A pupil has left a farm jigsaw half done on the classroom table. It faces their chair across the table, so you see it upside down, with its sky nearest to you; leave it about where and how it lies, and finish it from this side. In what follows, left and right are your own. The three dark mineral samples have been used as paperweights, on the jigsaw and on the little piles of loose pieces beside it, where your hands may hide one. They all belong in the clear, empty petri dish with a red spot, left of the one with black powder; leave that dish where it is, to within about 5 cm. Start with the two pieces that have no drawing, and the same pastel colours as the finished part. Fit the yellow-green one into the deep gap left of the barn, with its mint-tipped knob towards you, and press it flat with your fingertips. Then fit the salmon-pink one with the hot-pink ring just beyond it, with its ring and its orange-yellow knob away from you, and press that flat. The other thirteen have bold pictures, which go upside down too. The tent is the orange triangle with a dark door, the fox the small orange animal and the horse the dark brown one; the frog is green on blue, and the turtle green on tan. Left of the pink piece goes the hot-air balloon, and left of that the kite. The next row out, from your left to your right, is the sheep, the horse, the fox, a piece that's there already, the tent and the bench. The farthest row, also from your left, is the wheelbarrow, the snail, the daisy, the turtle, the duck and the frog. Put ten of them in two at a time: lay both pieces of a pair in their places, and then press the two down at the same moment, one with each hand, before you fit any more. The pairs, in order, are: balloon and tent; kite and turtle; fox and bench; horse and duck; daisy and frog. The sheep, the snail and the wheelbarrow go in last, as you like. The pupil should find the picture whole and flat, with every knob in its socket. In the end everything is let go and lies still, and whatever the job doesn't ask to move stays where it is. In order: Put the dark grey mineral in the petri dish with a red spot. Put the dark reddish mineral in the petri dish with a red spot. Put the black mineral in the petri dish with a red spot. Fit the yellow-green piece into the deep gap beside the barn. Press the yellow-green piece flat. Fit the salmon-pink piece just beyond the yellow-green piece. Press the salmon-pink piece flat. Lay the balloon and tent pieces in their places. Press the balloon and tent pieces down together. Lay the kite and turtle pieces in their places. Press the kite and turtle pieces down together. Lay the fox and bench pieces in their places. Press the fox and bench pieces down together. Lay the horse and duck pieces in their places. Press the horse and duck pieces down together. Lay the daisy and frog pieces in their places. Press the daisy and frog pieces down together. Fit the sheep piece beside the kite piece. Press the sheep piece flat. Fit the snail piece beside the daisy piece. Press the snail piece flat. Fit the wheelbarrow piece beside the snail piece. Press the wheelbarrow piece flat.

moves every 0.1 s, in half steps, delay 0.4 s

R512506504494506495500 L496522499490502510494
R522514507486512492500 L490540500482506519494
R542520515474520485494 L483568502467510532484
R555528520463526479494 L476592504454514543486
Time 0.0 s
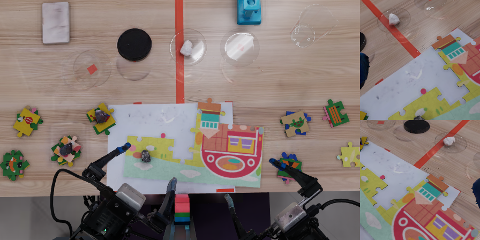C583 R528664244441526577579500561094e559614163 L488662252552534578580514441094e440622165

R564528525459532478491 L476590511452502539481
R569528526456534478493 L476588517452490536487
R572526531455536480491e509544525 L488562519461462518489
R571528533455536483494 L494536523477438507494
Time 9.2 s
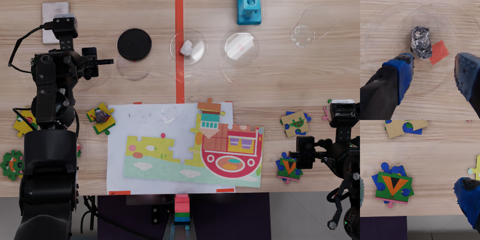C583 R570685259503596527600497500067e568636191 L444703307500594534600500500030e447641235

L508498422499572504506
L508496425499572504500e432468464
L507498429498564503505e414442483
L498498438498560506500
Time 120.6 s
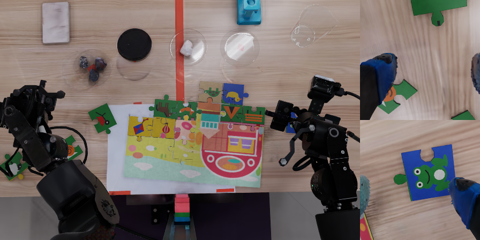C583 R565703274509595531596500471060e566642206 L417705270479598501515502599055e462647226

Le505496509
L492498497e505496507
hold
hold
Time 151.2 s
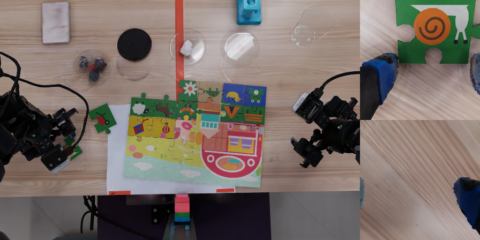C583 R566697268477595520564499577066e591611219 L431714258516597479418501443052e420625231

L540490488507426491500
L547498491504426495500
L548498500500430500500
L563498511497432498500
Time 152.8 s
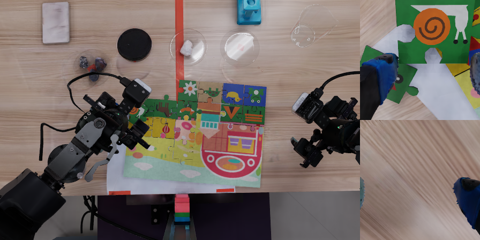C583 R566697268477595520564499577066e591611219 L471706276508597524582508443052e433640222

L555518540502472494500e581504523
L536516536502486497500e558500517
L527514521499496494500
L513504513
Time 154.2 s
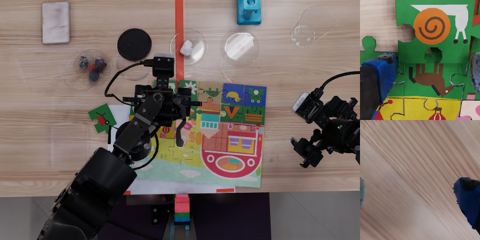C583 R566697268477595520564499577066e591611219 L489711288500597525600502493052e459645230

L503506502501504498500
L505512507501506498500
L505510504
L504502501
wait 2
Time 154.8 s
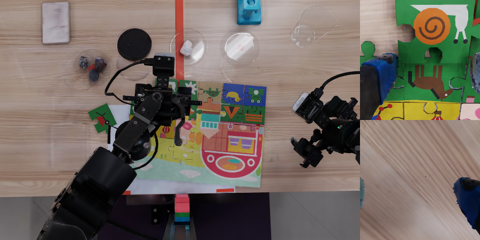C583 R566697268477595520564499577066e591611219 L490712289501597526600501491052e459645230

hold
L503500500
L504500501498502499500
hold
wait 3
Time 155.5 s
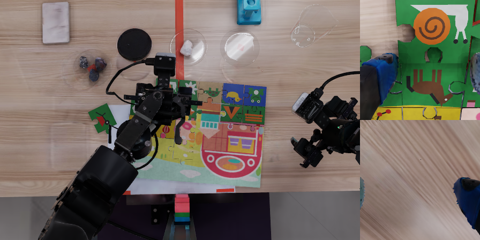C583 R566697268477595520564499577066e591611219 L490713289501597526600501490052e460645231

L500502500500500500514
L500500500500500500509
hold
hold
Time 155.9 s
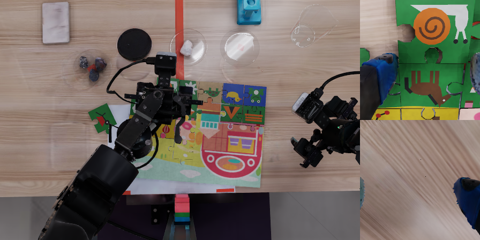C583 R566697268477595520564499577066e591611219 L490713289502597526599501490052e460645231

hold
hold
hold
hold
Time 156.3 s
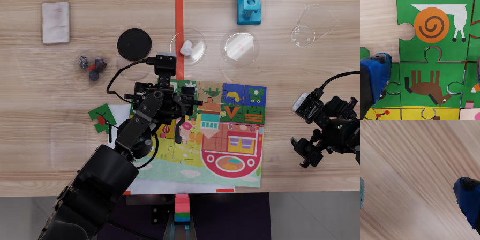C583 R566697268477595520564499577066e591611219 L490713289502597525599501490061e460645231

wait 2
L500498503500500500493
L501494506500500500493
L503494512501498498480
L506496515501498498483
L508498519503498500473
L510500520503498500481
L508500516501498498479
L506498515501498498487
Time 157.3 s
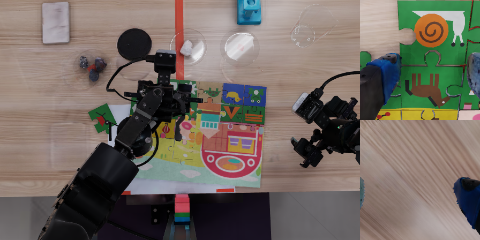C583 R566697268477595520564499577066e591611219 L490712291502597526600501491044e461645232

L506498512500500500491
L505500509
L501506498497500500500
L496512489496498502500e492498507
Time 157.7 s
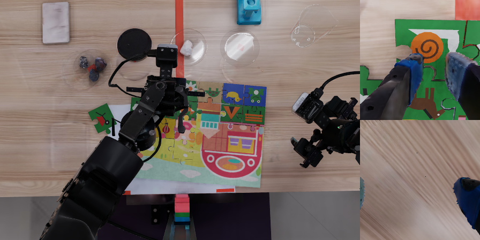C583 R566697268477595520564499577066e591611219 L491712294502596527600500492013e463643235

L491520475490498503500e490498503
L477524474491500508500
L479518481492498507500
L482516484493498505500
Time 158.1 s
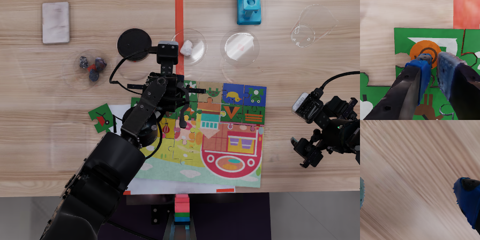C583 R566697268477595520564499577066e591611219 L492712295502597526600500493004e464642236

L482516484493498505500
L484516485493500505500
L484516485493500505500
L484516485495498506500
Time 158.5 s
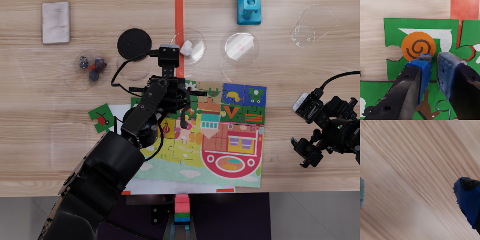C583 R566697268477595520564499577066e591611219 L493713293502597524600500493004e464642237

L484516485496498505500
L484516485495498503500
L491500498500500503500
L496484515507500501500
L473462502508518499509
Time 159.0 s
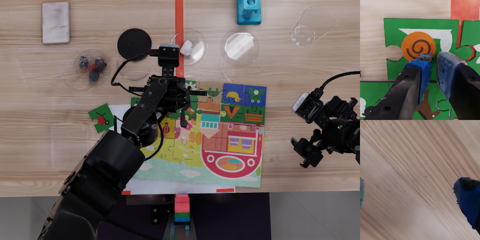C583 R566697268477595520564499577066e591611219 L493713293502597523600500493004e463642237

L450446486507536501509
L401468458503556505522
L371492437499568507518
L354504426498570509526
L353504425498570509519
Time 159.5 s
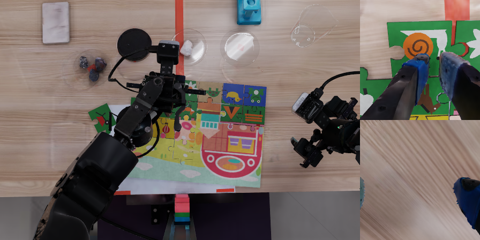C583 R566697268477595520564499577066e591611219 L491708294506596526599498484010e457642235

L365504429497566510524
L374504434497560510516
L401510451498546509515
L420518463498534509509
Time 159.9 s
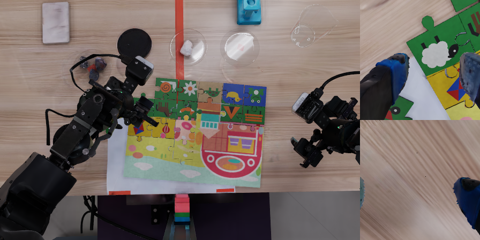C583 R566697268477595520564499577066e591611219 L472704284519596523579499439041e434639227

L458522479496518505505
L479520491496504505500
L495510496e498494509
L504504498e497492508
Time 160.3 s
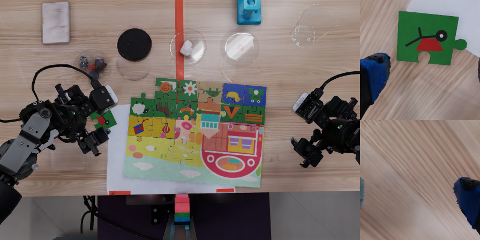C583 R566697268477595520564499577066e591611219 L453704273523596515549502413066e420630221

hold
L495498503
hold
L497502498
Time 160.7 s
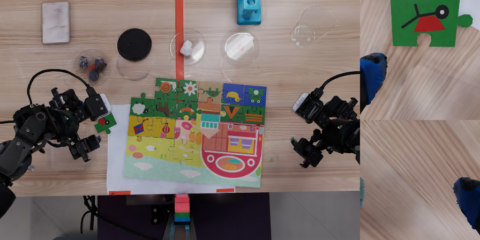C583 R566697268477595520564499577066e591611219 L449707271522597512544501410068e419628221

hold
hold
hold
L501522506
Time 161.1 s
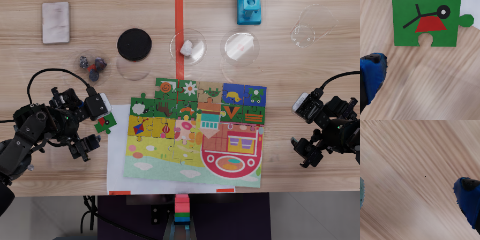C583 R566697268477595520564499577066e591611219 L449707271522597512544501410068e419628221

L503544512
L511538509
L516522505
L511508506e503498515
L506504502e499494512
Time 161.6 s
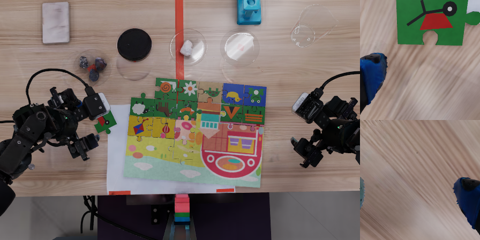C583 R566697268477595520564499577066e591611219 L448710272521597513545502411068e420629222

hold
hold
hold
L501500498500500497495
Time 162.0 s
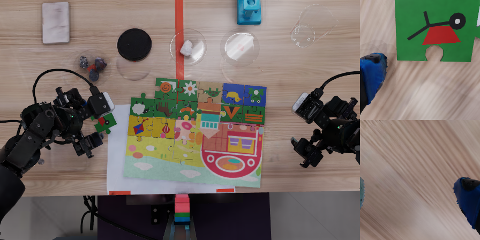C583 R566697268477595520564499577066e591611219 L449714273522597512545501411068e422631225

L501500498500500497495
L500500497500500500492
L500500497500500500492
L500500500500502500492
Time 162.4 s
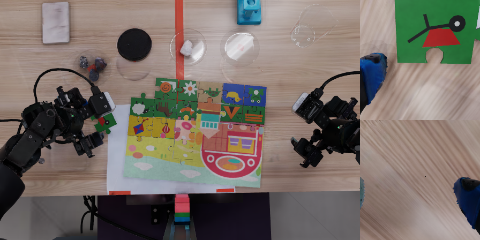C583 R566697268477595520564499577066e591611219 L450714273522597512544501410068e422630225

L500500500500502500492
L503500500500500500492
L501500498500500500495
L500500500500500500495
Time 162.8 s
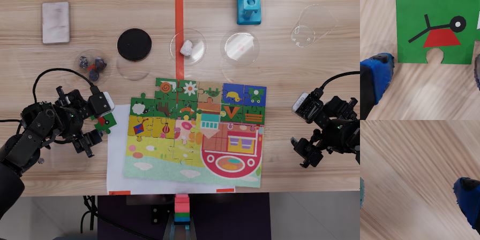C583 R566697268477595520564499577066e591611219 L449714273522597513545501411057e422630225

L502480501500498500506
L503462502
L523458513501472498500
L540462524502446501500
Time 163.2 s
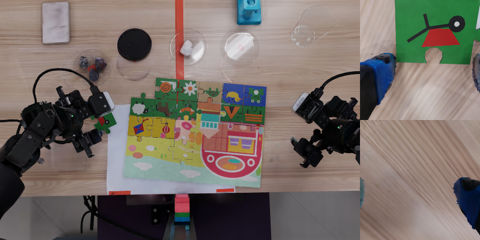C583 R566697268477595520564499577066e591611219 L449714273522597513545501411056e422630225

L560478524501438498500
L575492524501434496500
L580500522499432494500
L584500523499434494500
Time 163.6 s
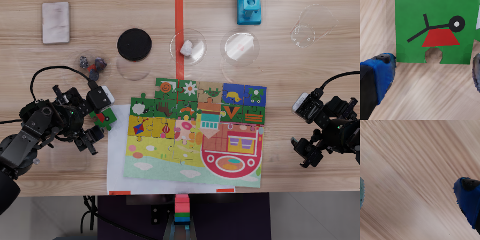C583 R566697268477595520564499577066e591611219 L451708275519597515558502418056e421629224

L578502523499440494500
L574504525499446494500
L557514527500460497500
L552520534501474496500
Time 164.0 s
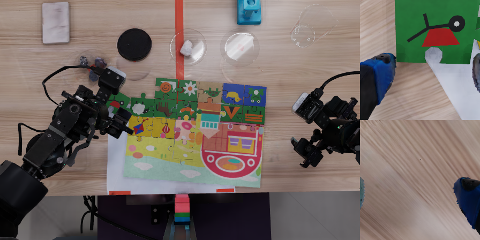C583 R566697268477595520564499577066e591611219 L461706281507597523590504456056e428636225

L535520527500486497500
L523514523
L510504516
L505498509e512504497
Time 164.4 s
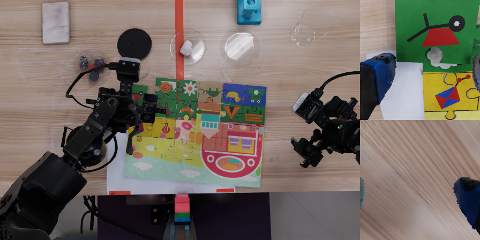C583 R566697268477595520564499577066e591611219 L472709285501597524599502488056e440642229

L503498505e509506495
L505502497
L503504492
hold
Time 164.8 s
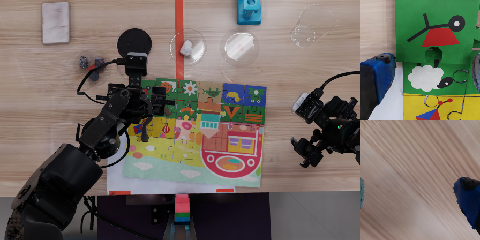C583 R566697268477595520564499577066e591611219 L475711289500597524600502492056e446643232

hold
hold
hold
hold
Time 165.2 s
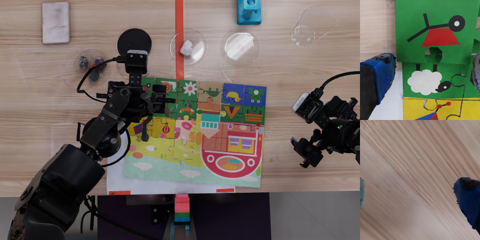C583 R566697268477595520564499577066e591611219 L476711289500597525600502492056e447643231

hold
L502508504501498498500
L505514507501496498500
L506510505
L508502503
L503498505
L501498506
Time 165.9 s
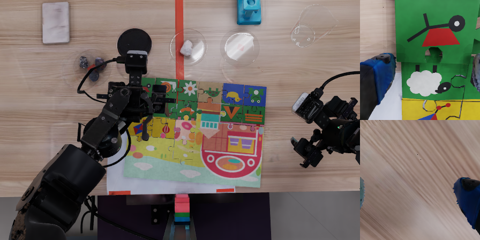C583 R566697268477595520564499577066e591611219 L476712289500597524600502494056e448643231

L501498506
L500498503
hold
hold
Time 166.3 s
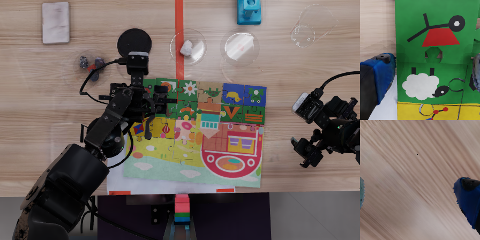C583 R566697268477595520564499577066e591611219 L476713289500597524600501494056e449643231

L498498503502498501500
L495496506
L496496505
L498498503
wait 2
L497500500502498501514
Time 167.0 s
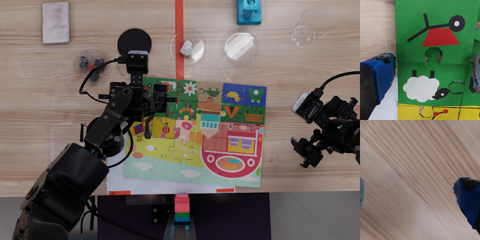C583 R566697268477595520564499577066e591611219 L476713290500597525600501495056e449643232

L497500500502498501509
hold
hold
hold
